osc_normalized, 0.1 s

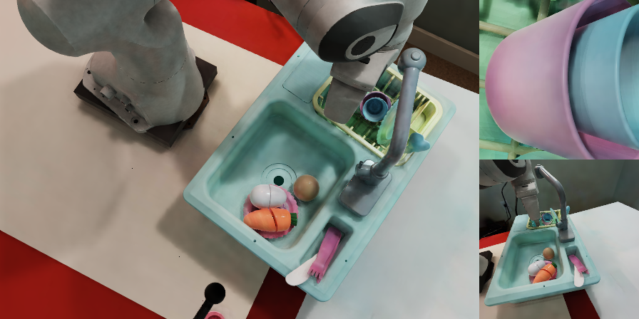R 296 123 108, 5 -20 -98, 3 -98 20, 66. Camera 300 -257 828, -14 25 -96, 87 49 0

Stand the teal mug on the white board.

[0.000, 0.000, 0.000, 0.000, 0.000, 0.000, -0.63]
